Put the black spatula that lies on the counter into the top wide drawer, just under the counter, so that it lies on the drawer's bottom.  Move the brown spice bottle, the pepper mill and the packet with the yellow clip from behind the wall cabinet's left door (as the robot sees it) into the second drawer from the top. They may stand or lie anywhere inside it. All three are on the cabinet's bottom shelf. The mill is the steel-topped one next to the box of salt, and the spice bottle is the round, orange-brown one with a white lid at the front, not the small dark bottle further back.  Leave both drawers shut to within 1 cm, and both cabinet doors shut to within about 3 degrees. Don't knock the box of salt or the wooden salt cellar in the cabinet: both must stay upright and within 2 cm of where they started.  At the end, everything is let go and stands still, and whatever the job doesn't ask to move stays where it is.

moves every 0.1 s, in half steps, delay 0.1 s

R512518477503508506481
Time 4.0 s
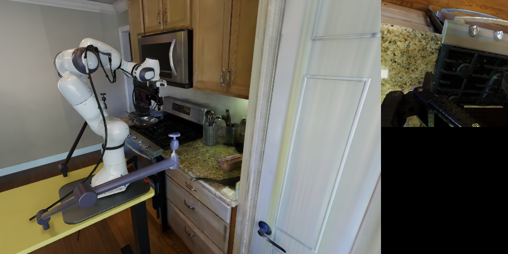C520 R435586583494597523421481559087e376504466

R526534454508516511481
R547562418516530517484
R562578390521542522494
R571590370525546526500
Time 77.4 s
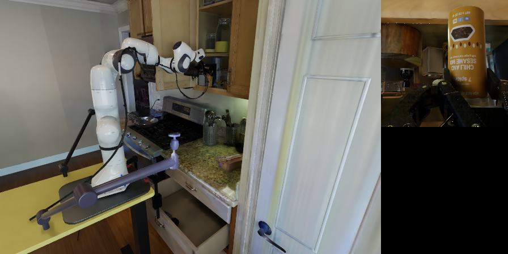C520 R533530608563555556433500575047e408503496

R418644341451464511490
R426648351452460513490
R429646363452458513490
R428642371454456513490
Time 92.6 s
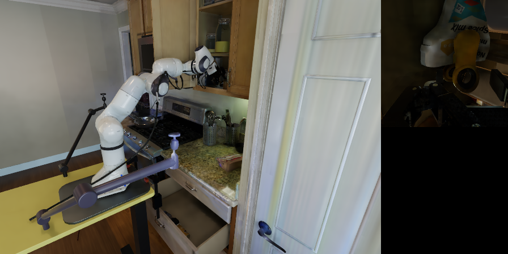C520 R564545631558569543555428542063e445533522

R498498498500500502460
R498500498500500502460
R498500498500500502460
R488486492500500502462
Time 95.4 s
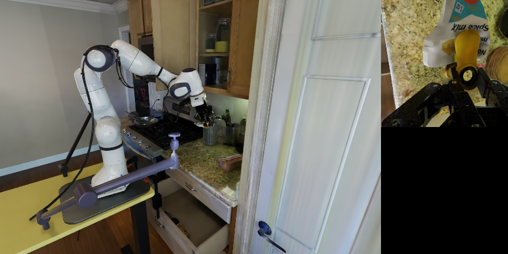C520 R523599523530592524573462557027e395501483

R478638364475500507490
R480644367473500507490
R483646369473498507490
R483648369473498509490
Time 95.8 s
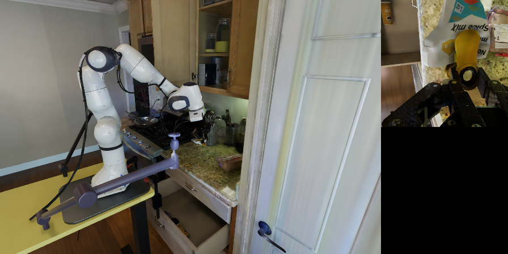C520 R519620503524596512576474560027e402501483

R485646370473498509490
R485648370473498509490
R488648372475498509490
R487656382477500508490
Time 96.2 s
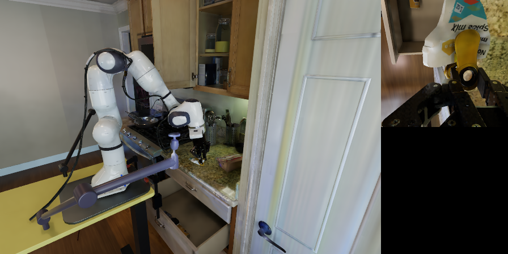C520 R515641482517599500577487562027e415504483

R489662390477500508490
R495674411481500506490
R500682429485500505490
R510692455490500502490
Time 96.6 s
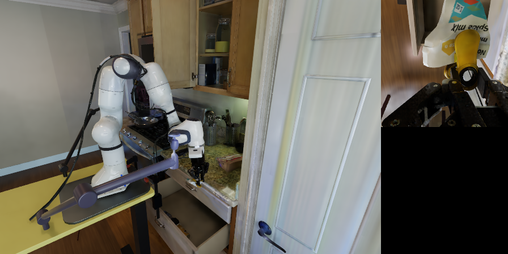C520 R511665466511599490578498563027e435513483

R515702473492500500490e671644522
R518708490e663662520
R520712500
R522714508
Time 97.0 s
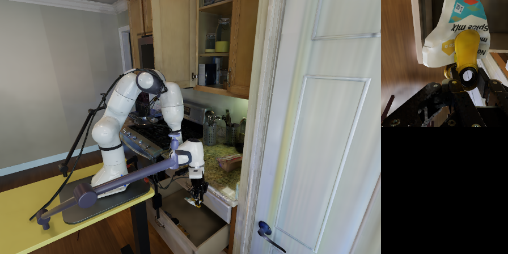C520 R511689462509599486577502563027e454528484

R523714516
R525714524503502493490
R527714525505504493490
R532714530505504493490
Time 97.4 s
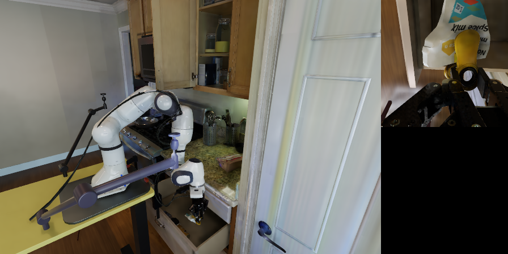C520 R511721461508598484577504564027e470558486

R537714534505504493490
R537702536506504491490
R537688534506504491490
R528662529506504491490
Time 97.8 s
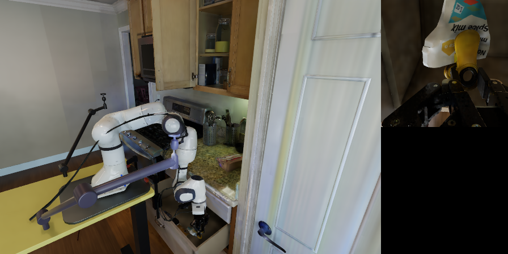C520 R514746463508598484576504565027e475581487

R521640524505506493490
R516606519505506495490
R512582518505508495490
R510552518506508497490
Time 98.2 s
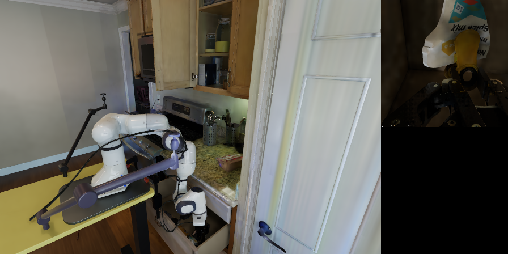C520 R516764464510598484576503565027e473600487

R505532517506508497490
R503518516506508499490
R499510515506508499490
R496508513506508499490
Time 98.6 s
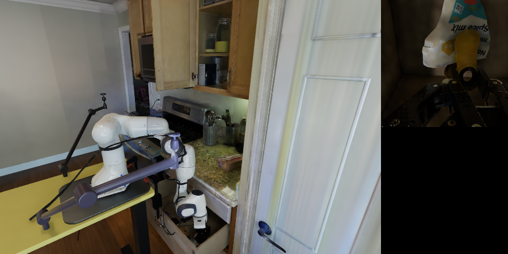C520 R518768465511598484576502565027e472606486

R492508514506508499490
R492508514506506501490
R494506511504504499490
R499504506
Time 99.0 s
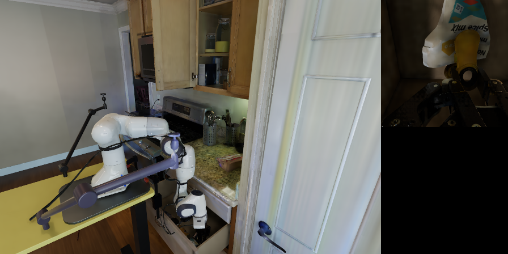C520 R517769466511598486577501563027e472606486

hold
hold
hold
hold
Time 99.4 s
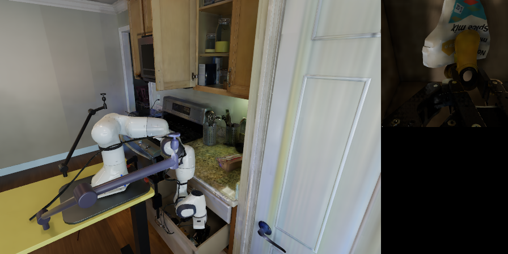C520 R517770466511599487578500563027e472606486

hold
R500498500500500500514
R500498500500500500511
R498468498500500500511
R498436498
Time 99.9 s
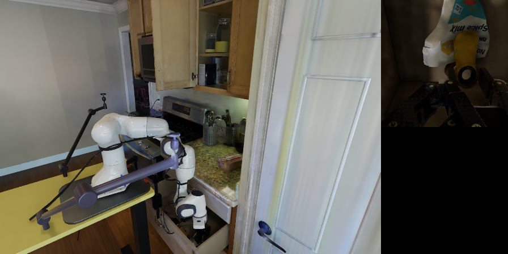C520 R517770466511599487578500563037e472605486

R491380498504500501500
R483332497511498502500
R468302502523494506500
R453288509536490509500
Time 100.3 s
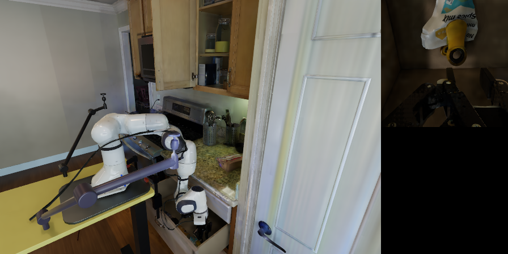C520 R520755466513599489579496561038e473592479

R436298508545486510500
R427310500546484507500
R410346489542484508500
R399376485540484509500
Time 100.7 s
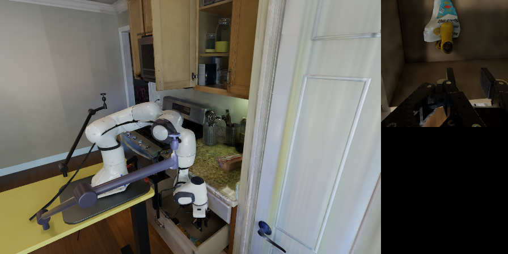C520 R516733465512599509578485561038e470571457

R386414477536482507500
R380440470536482505500
R372460460536482505500
R371472454537484503500
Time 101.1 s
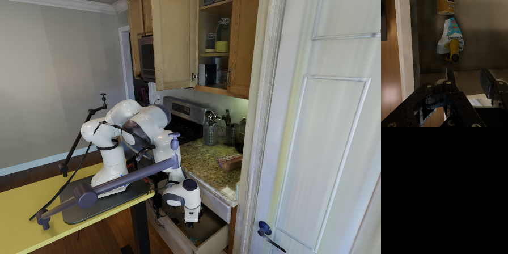C520 R500721458507595530576475560038e448562426

R370478448539484503500
R370486448541484500500e316524393
R390512460536486499500e353544423
R411536472532488498500
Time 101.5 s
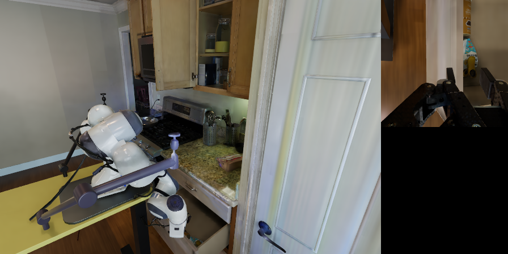C520 R483719447504589546574467558038e426564409

R451578497522490498500
R484612513514492499500
R507614527508492500500
R514606532505492503500
